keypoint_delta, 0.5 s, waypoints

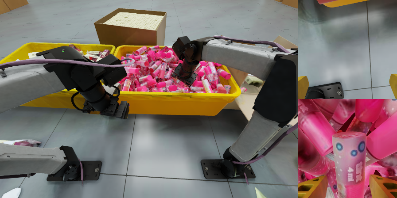R 171 418 466, 5 93 37, 78 20 -59, 49. L -147 383 247, 3 99 17, 99 0 -17, 94. Camera 566, 0 77 64, 100 0 0

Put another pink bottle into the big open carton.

R501501500504503496498500502 L500499501505500498496500499
